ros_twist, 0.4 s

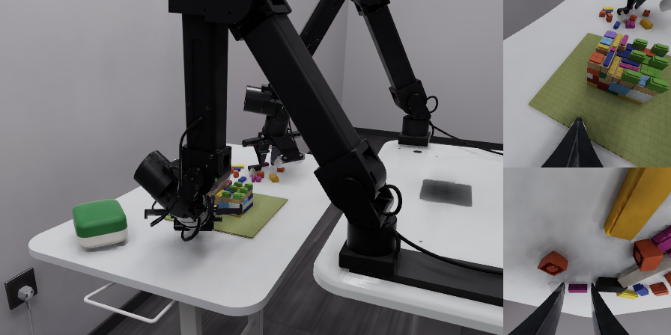R 350 -212 17, 28 -21 -94, 59 81 0, 31. L 345 155 16, 34 -75 -57, -91 -42 1, 0. Camera -72 841 409, 38 -86 -34, -91 -40 0

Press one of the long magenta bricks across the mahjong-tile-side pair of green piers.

right_twist: {linear: {x: 0.002, y: -0.002, z: -0.005}, angular: {x: 0.00, y: 0.00, z: 0.00}}
right_gripper: {position: 0.032}
left_twist: {linear: {x: 0.000, y: 0.000, z: 0.000}, angular: {x: 0.00, y: 0.00, z: 0.00}}
left_gripper: {position: 0.000}
